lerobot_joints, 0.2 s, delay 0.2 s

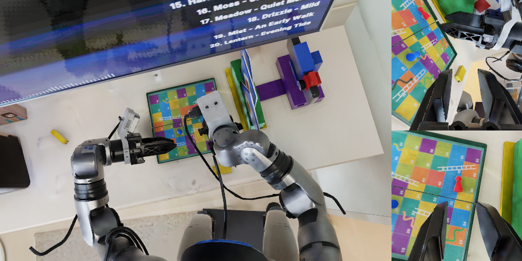R joints -65 -7 31 12 83 62 -60, 339 50 42, 57 27 -78, 43 -90 0, 31. L joints -37 53 7 10 -35 87 -76, 266 143 85, 19 -93 -32, -37 -37 85, 29. Camera 156 -6 850, 18 12 -98, 3 -99 -12
{"right_j1.pos": -65.0, "right_j2.pos": -6.6, "right_j3.pos": 31.0, "right_j4.pos": 11.5, "right_j5.pos": 83.4, "right_j6.pos": 61.6, "right_j7.pos": -60.5, "right_grip.pos": 37, "left_j1.pos": -37.3, "left_j2.pos": 53.0, "left_j3.pos": 6.6, "left_j4.pos": 10.1, "left_j5.pos": -34.7, "left_j6.pos": 87.3, "left_j7.pos": -76.3, "left_grip.pos": 36}

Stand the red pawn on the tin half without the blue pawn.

{"right_j1.pos": -67.3, "right_j2.pos": -4.9, "right_j3.pos": 32.8, "right_j4.pos": 18.3, "right_j5.pos": 78.3, "right_j6.pos": 58.0, "right_j7.pos": -54.7, "right_grip.pos": 38, "left_j1.pos": -37.3, "left_j2.pos": 53.0, "left_j3.pos": 6.7, "left_j4.pos": 10.1, "left_j5.pos": -34.7, "left_j6.pos": 87.4, "left_j7.pos": -76.3, "left_grip.pos": 37}
